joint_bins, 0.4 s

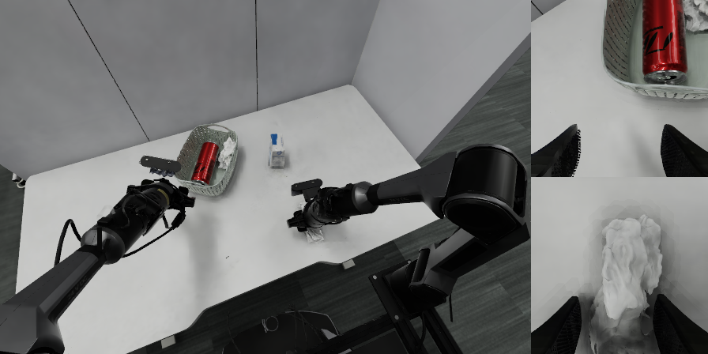R joints 39 99 -36 -28 22 67, 235 -166 19, 23 -1 -97, -8 -100 -1, 48. L joints -27 95 -55 36 20 -21, 392 163 141, 60 -8 -80, -44 -87 -24, 55. Camera 33 39 717, 47 -17 -87, -35 -94 0

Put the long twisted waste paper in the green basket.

129 128 128 126 129 130 98 128 128 128 128 128 128 142
